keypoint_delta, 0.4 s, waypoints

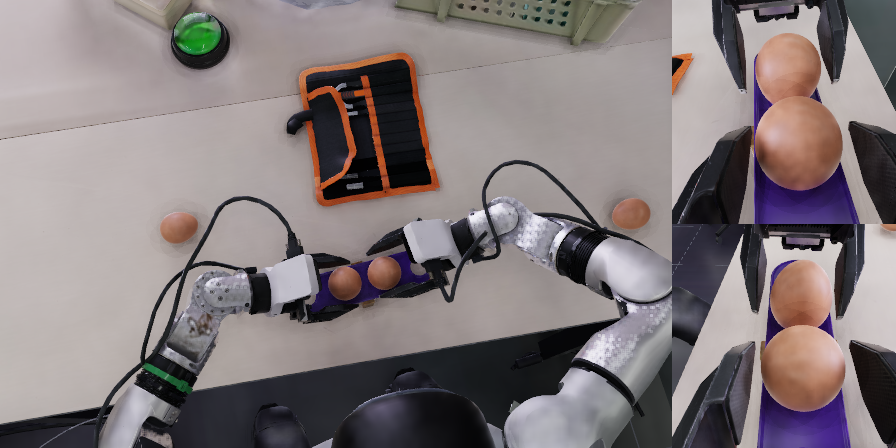R 58 870 188, -86 44 -26, -28 2 96, 55. L 14 877 174, 92 35 16, 18 -2 -98, 54. Camera 933, 0 96 28, 100 0 0

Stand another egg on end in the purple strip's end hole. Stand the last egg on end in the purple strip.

R545449514510522504511520514 L464447496489530501482529509
